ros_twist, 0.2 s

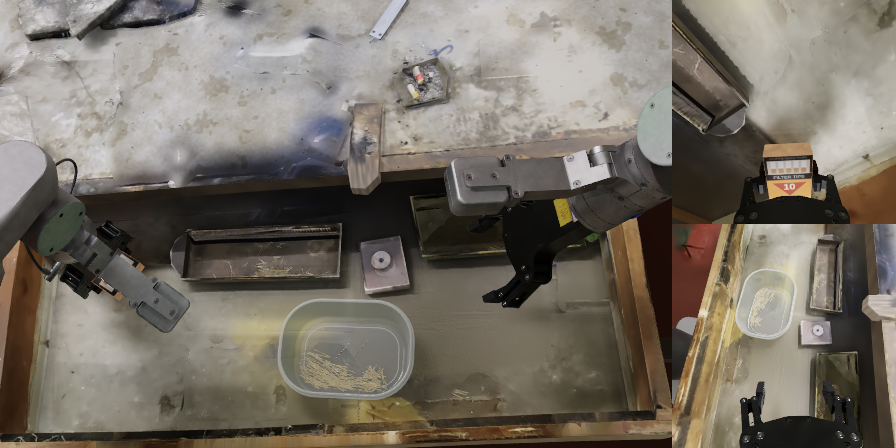R 393 -30 139, -11 59 -80, 98 18 0, 70. L 414 436 48, 10 18 -98, -86 51 1, 51. Camera 145 1 845, 37 17 -91, 6 -99 -16

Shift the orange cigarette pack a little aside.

right_twist: {linear: {x: 0.000, y: 0.000, z: 0.000}, angular: {x: 0.00, y: 0.00, z: 0.00}}
right_gripper: {position: 0.070}
left_twist: {linear: {x: -0.167, y: 0.036, z: 0.118}, angular: {x: 0.00, y: 0.00, z: 0.00}}
left_gripper: {position: 0.044}
